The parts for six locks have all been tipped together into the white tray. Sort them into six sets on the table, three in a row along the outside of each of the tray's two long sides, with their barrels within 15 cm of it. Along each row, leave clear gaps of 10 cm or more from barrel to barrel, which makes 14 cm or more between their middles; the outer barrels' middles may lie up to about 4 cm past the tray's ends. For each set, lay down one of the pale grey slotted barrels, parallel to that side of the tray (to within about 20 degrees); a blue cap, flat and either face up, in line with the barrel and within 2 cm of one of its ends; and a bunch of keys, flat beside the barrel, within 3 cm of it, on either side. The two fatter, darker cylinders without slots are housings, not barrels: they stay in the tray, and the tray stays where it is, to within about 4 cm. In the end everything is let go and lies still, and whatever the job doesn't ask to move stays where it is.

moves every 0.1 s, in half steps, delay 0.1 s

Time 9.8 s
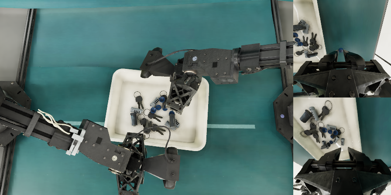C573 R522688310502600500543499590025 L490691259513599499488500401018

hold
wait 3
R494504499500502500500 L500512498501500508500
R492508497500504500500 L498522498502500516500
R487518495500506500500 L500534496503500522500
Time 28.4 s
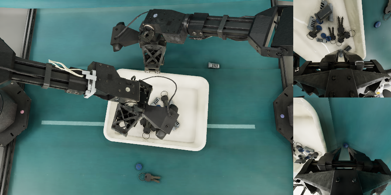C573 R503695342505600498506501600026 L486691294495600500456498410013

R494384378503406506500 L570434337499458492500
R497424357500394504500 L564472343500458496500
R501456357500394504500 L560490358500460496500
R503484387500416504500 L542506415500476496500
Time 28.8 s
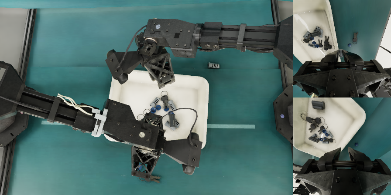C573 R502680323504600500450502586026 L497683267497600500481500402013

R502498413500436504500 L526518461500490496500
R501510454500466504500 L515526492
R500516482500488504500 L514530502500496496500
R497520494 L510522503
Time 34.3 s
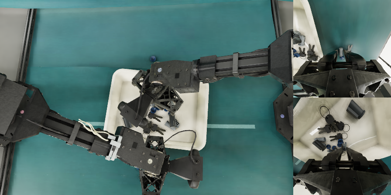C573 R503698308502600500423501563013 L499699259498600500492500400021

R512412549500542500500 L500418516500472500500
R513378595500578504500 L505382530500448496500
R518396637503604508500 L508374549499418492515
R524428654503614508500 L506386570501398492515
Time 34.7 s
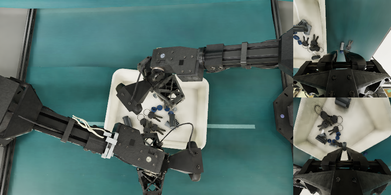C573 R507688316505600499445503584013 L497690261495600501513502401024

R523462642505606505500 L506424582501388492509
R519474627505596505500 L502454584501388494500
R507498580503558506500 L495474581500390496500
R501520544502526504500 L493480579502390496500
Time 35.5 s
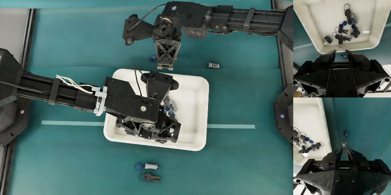C573 R511688341502600500512500599013 L496681282497600500597503476035

R501512506 L501522512500494498500
R501506506 L501528512
R501500506 L499528510
R499498506 L499524510
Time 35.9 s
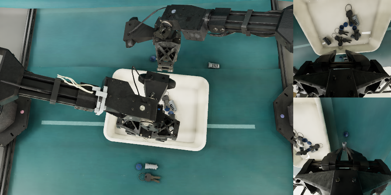C573 R511691341502600500512500599013 L496685282498600500598501479035

R499498506 L499514510
R499498506 L497510510
R499496506 L497504510
R499496506 L499504512
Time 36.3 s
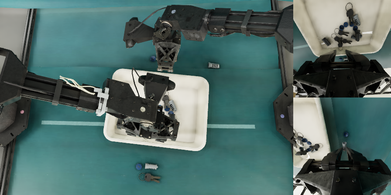C573 R511691341502600500512500599013 L496687282498600500598501479035

R500498504 L499504510
R500498504 L499504510
R500498504 L499502510
L499500506
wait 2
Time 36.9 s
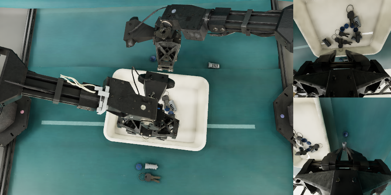C573 R511691342502600500512500599013 L496687284498600500598502480035

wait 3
R498510502500502500500 L500510500
R498522504 L500522500
R498534504500504500500 L500532500
R499538506 L500536500
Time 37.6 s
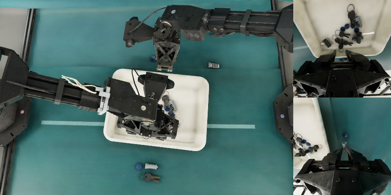C573 R511692342501600500513500599013 L496689284498600500598502480035

R502536504 L500534500
R504530500 L502532500
R505522495 L502524500
R507516495 L500518500
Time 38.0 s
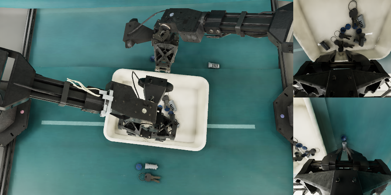C573 R510697344500600501514499599013 L496695284498600500598502480035

R507510495 L500508500
R507510495
R507510495498502496514 L500502500502500498494
R507508495498502496507 L502500500502500498494
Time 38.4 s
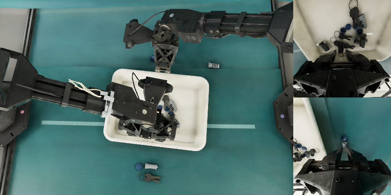C573 R510697343500600501514499599015 L495697284498600500598502480034

R505506495 L502500500500500498488
R504504498 L500500498500500500488
R502504498 L500500496500502500488
L502498498500500500488
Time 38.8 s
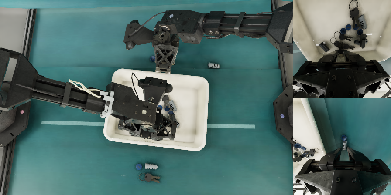C573 R511698343502600500515500599021 L496697284498600500598502481020

L500498498500500500489
L500498498500500500494
L502498500500500500494
L500472500500500500494
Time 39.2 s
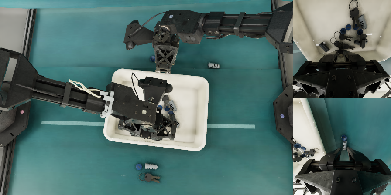C573 R511698343502600500515500599021 L496697284498600500598502481019

L502444500500500500504
R500474500 L491408489500516498500
R500450498 L481380478499530494500
R488410451502488502500 L448406450499566492500
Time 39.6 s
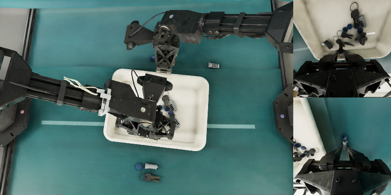C573 R512698342504600499515501599021 L493689284495600501597505476020

R473374408503478506500 L417446427499596494500
R459382358503468508508 L393478412500614496500
R456406328503462508508 L385488411500620496500
R460444333501464508505 L385490415500620496500
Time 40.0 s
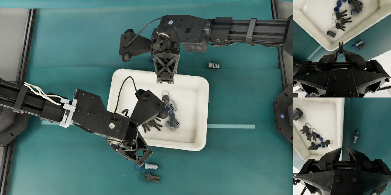C573 R510684326505600499503501600025 L478681272497600501567503426020

R466470345501466506500 L384492417500618496500
R477494404501478506500 L401496429500600496500
R485510453501490506500 L421502441498582496500
R491524489 L456516467498546496500
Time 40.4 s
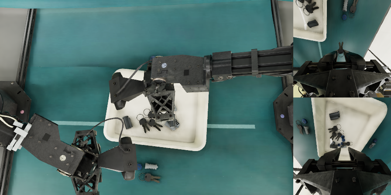C573 R505681303503600500485500599028 L459680259499600501504501400020

R496534500 L480530484500520498500
R498534500 L495538495
R498526500 L498546500
R500514500 L496542498
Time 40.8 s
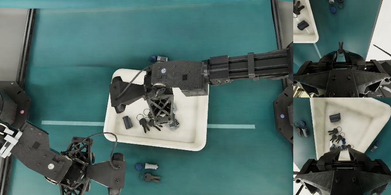C573 R504686302501600500485500599028 L456685256501600501490501400020

R500508500 L498536498
L498522498
L496514498
L496510498
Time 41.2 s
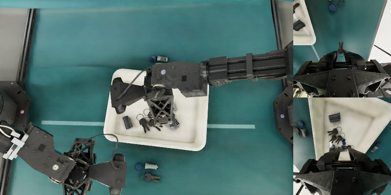C573 R504687302501600500485500599028 L456689256501600501490501400020

L498508498
L498508498
L496508498
L498506498
L498504498
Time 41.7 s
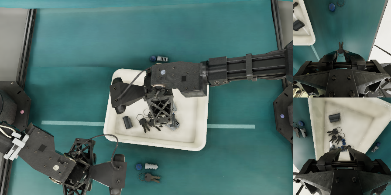C573 R504687302501600500485500599028 L455690256501600501489501401020

hold
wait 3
R502514500 L498512500
R504528498500498500500 L498524502
R506540497 L498532502498498500500
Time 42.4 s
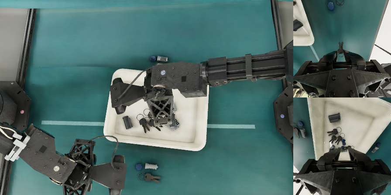C573 R504688302501600500485500599028 L455691256501600501489501401020

R506546497 L500536502
R504544498 L500530502
R502538498 L500524502
R502530498 L502512502
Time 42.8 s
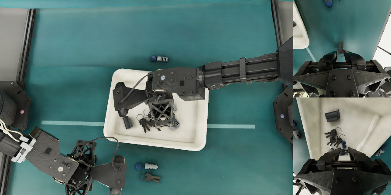C573 R505696302501600500486500599028 L455697256501600500489500401020

R502520498 L500506504
R502510498 L500500504
R502504498 L500500504
R502502498500496498494 L502498502500498500514
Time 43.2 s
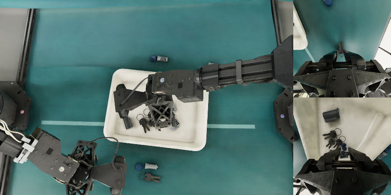C573 R505699302501600500486500599028 L455698256501600500489500401020

R502502498500496498494 L502498502500498500507
R502500496500498500488
R500498498500500500488
R500498496500498500490
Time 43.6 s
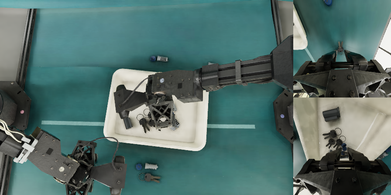C573 R505699302502600500485500599018 L455698256501600500489500401027

R500498498500498500490
R500500496500500500494
R500498498500500500494
R500476496500500500494
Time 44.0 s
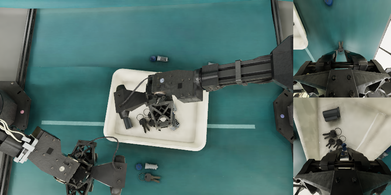C573 R505699302502600500484500599017 L455698256500600500489501401027

R500452498500500500504
R506416503 L504474504500498500500
R505384511501502506500 L507450505500496500500
R543398539501510508500 L540412534500476498500
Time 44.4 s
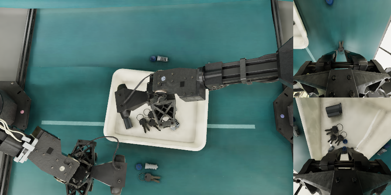C573 R508690302505600500484501599017 L454695257499600501490501400027

R578424565501516508500 L571388560498456498500
R613460587502522504500 L602402595498436498506
R630480596502524504500 L618428615500426498506
R638492593500522502500 L623460623500422498500
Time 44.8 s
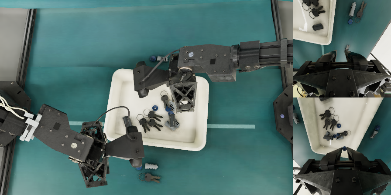C573 R522681311503600500492500600017 L467681268499600501519501402030

R640496592500522502500 L623486623500422500500
R635498589500524502500 L623496621500422500500
R635500585500524500500 L623496619500422500500
R604508564500518500500 L602500597500438500500
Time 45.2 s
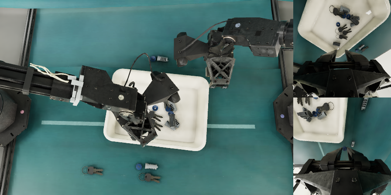C573 R549680329502600500506500600017 L491679292498600500570502428032

R574514546500514500500 L580502577500452498500
R537526522500506500500 L547514539500476498500
R517536510 L522524514500492498500
R507542505 L510530499
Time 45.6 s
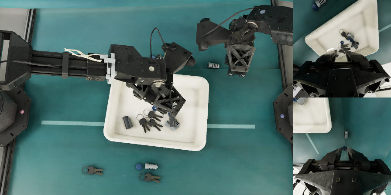C573 R557682334501600500511500599017 L501681302497600500583502444032

R506548503 L508532497
R506542501 L502530496
R506534501 L498524496
R506522501 L498514496
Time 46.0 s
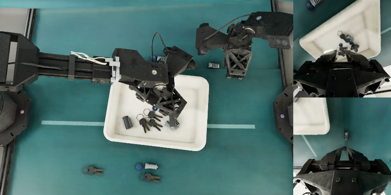C573 R557688334501600500511500599017 L502686302499600500583501445032

R506516501 L498506496
R506512501 L498502496
R506510501 L498500496
R506510501 L498500496
R506510501 L498500496
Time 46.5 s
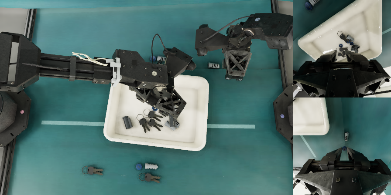C573 R557689334501600500511500599017 L502687302499600500583501445032

R504508502 L498500496
R504504502
hold
hold
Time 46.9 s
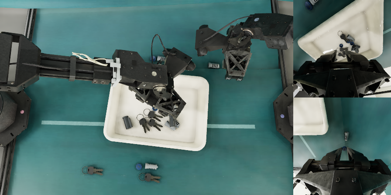C573 R558690334502600499512500599017 L502688302498600500583501445032

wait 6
R498502504 L500514500
R497506508 L500530500500504500500
R497516510 L500542502500506500500
R495520513 L498554502500508502500
R495528511 L498552500500506502500
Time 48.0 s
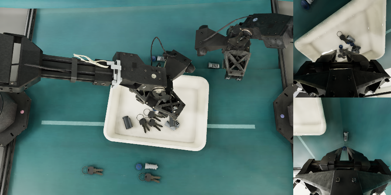C573 R558692335502600499512501599017 L502691302499600500582501443032

R497534506 L500546502
R498530502 L498536500
R500524500 L498530500
R500514500 L498520500
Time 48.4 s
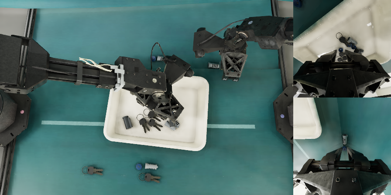C573 R558697336502600499512501599017 L502698302499600500582501442032

R500506500 L498514500
L496510500
L496510500
R502500500500500500514 L498510500500502502494
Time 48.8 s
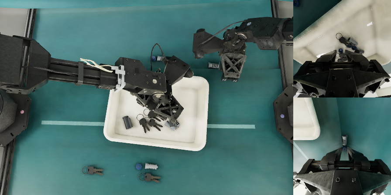C573 R558698337502600499512501599017 L502699302499600500582501442032

R500500500500500500508 L498508500500502502494
L498504500500500502488
L498504502500500502488
L498506502500500502488
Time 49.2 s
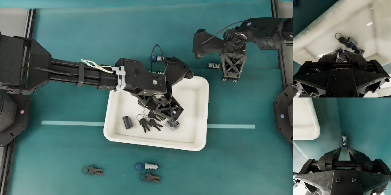C573 R558699336502600499512501599026 L502699302499600500581501442021

L498504504500500502490
L498504504500500502490
L498504502500500500494
L498504500500500500494
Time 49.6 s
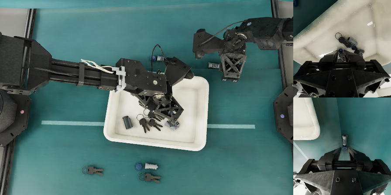C573 R558699336502600499512501599026 L502699302499600500581501441018

R498478500 L498480500500500502494
R496458498502502500500 L498456500500500502504
R464424484502524502500 L493418495500504498500
R428398470502546504500 L495382489499510492500
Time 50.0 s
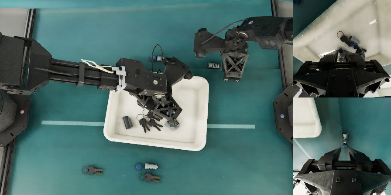C573 R558695336503600498516501599026 L499698302494600500581505441018

R389396447502568504511 L465382460499530490500
R365404431504584504511 L430404434499548490500
R354438422502590504506 L398440405497566490500
R354470420502592502500 L381464395497574492500
